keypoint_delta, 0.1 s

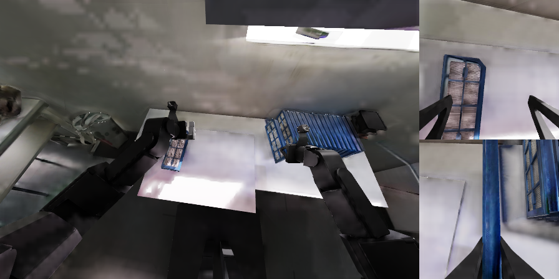R 304 530 228, -14 83 54, 99 14 5, 17. L -127 484 293, 21 89 41, 98 -19 -8, 98. Base. Camera 634, -3 88 47, 100 3 0

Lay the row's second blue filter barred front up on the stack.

R488498499502497501468496500 L510491500514485511508501506 B500500500
